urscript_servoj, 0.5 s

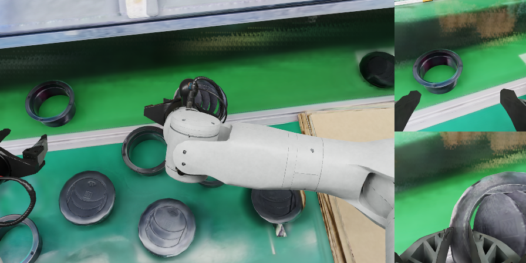R joints -32 -62 6 -100 106 -4 -71, 525 -18 142, 73 4 -68, -16 -96 -23, 18. L joints 94 -83 -117 -118 28 51 -63, 462 296 186, 78 -22 -59, -29 -96 -3, 82. Camera 102 -4 841, 44 -6 -90, -14 -99 0
servoj([-0.5620, -1.0753, 0.1111, -1.7525, 1.8435, -0.0740, -1.2443]) # right
rq_move(199) # right
servoj([1.6320, -1.4464, -2.0398, -2.0629, 0.4890, 0.8846, -1.0996]) # left
rq_move(0) # left

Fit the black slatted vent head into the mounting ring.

servoj([-0.4267, -1.0608, -0.1776, -1.9679, 1.9527, -0.2466, -1.3407]) # right
rq_move(255) # right
